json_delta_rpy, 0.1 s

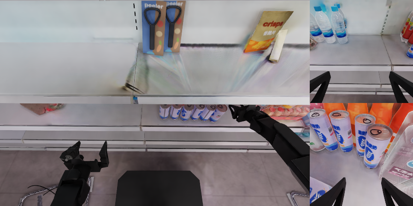R 569 -392 96, 85 19 -50, 23 -97 2, 59. L 347 265 187, 94 1 -35, 1 -100 -1, 99. Base. Camera 218 23 717, 51 0 -86, 0 -100 0

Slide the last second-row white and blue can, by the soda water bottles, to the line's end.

{"right": {"position": {"x": 2.6, "y": 1.3, "z": 1.9}, "rotation": {"roll": 0.2, "pitch": -0.3, "yaw": 0.0}}}
